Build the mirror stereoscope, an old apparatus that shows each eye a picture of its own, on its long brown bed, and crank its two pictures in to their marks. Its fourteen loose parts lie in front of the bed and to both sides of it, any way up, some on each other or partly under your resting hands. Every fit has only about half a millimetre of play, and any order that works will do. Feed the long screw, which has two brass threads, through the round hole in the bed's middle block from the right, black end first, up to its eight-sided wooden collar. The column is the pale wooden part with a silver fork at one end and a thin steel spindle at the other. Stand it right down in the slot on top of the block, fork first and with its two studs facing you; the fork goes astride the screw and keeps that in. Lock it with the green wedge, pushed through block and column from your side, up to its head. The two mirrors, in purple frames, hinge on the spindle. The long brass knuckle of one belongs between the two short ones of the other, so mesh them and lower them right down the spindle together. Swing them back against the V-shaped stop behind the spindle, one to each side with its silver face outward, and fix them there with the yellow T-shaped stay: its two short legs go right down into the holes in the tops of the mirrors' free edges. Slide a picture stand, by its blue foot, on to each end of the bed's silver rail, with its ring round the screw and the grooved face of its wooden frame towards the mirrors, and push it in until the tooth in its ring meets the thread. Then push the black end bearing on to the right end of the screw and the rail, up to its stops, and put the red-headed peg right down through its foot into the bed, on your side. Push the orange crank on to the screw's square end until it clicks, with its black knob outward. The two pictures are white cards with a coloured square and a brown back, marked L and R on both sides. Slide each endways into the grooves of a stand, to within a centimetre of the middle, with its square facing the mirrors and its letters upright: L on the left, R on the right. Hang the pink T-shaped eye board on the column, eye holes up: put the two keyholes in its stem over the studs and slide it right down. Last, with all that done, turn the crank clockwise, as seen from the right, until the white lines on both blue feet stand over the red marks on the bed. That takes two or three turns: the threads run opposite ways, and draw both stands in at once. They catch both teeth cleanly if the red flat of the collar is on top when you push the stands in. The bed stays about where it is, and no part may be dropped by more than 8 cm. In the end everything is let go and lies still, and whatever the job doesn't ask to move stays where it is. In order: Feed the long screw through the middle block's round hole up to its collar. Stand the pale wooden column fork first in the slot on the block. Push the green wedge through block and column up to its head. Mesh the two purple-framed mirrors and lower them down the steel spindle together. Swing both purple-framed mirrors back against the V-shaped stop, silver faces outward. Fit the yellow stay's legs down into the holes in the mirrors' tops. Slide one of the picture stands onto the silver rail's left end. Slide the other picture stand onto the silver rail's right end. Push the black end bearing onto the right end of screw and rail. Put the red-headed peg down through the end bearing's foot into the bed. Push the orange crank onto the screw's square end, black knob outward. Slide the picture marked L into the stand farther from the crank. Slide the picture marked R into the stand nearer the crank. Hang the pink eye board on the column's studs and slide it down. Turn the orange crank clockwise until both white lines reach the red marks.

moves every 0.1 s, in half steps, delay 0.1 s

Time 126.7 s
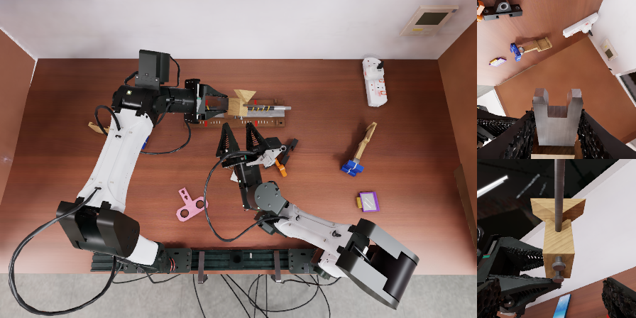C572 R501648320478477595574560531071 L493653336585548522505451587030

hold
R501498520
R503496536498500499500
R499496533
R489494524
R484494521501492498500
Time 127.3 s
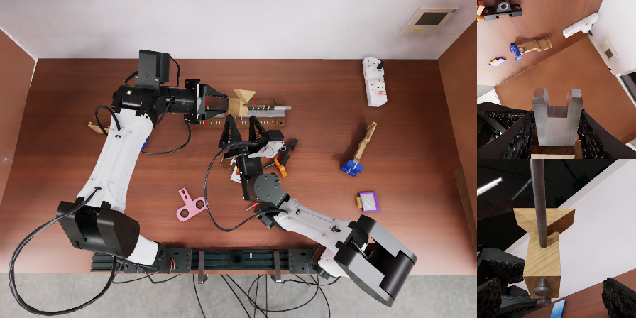C572 R503648326482478596575560528071 L493653336585548522505451587030

R483496522501494498500
R483496518499494497500
R485498512499494497500
R487496508501494498500
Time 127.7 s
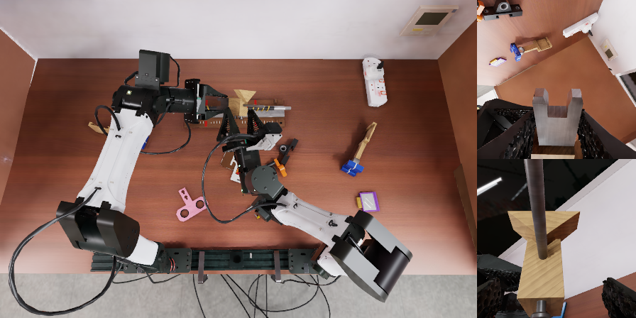C572 R501647329482478596575560528071 L493653336585548522505451587030

R488498511501494498500
R487498513501494498500
R490496508501494498500
R491494503503494499500
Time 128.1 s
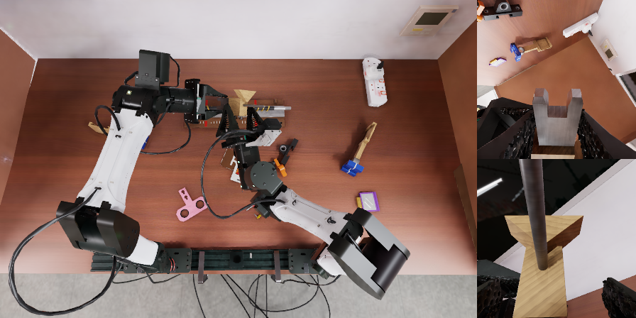C572 R501646332482478596575560528071 L493653336585548522505451587030

R491496499503494499500
R489498498501494498500
R491498496
R492498497
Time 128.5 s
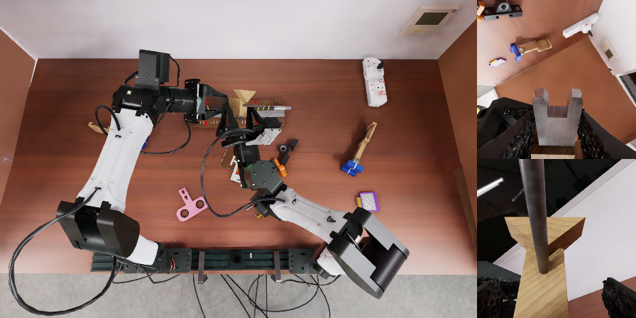C572 R501646332481478596575560529071 L492653336585548523505451587030

R492498497
R492498497
R494498498
R497498498
hold
